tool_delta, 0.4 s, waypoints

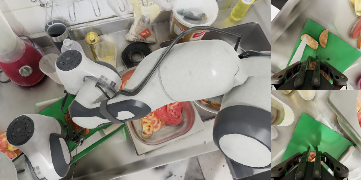R -187 840 241, -3 100 -8, 91 0 -42, 25. L -238 839 128, 6 99 13, -91 0 40, 24. Camera 870, 0 94 35, 100 0 0

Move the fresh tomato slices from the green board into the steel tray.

R476501490499489500499 L500500500500500500499
